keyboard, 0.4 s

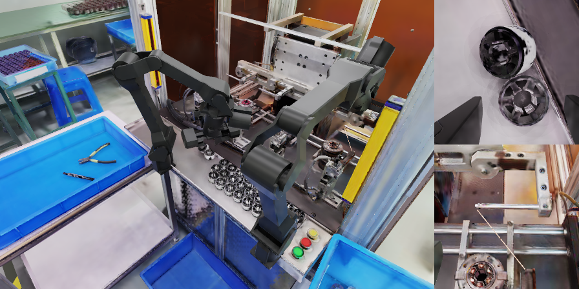R 378 390 600, 52 65 55, 72 0 -69, 86. L -27 598 706, -14 93 33, 93 1 36, 44. Camera 785, 0 65 76, 100 0 0

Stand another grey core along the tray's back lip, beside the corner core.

L> d1 f6 w2 q1
